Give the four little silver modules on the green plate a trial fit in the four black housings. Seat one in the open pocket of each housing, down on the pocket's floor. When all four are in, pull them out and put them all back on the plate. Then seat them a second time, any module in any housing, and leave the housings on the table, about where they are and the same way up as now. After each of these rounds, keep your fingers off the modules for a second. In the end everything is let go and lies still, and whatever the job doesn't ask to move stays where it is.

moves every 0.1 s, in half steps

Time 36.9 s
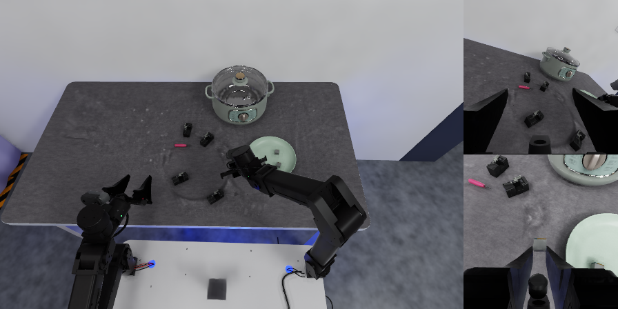C559 R502712370473571565592500538016 L428679340532513594588460476088

R439486469509502504490
R438486470509502504490
R440490473507502503490
R440492473507500503490
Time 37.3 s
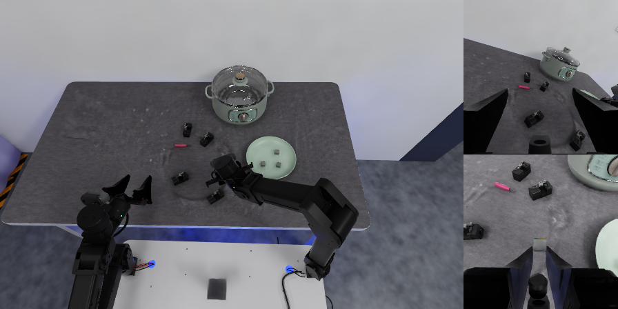C559 R491711364470568567592500540016 L428679340532513594588460476088

R438494472507500503490
R438494472509500504490
R437494474509502504490
R436496476509502504490
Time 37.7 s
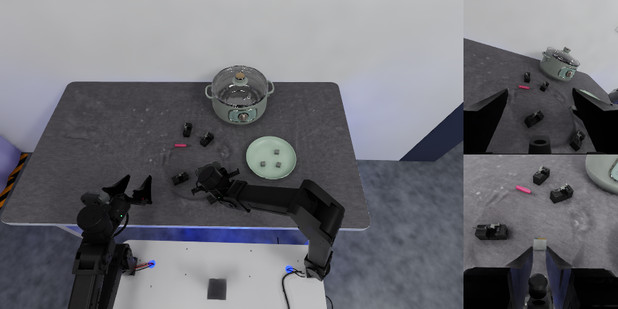C559 R477711357467564569590500543016 L428679340532513594588460476088

R436498476507500503490
R436500478507500503490
R437504480507500503490
R444506485507500503490
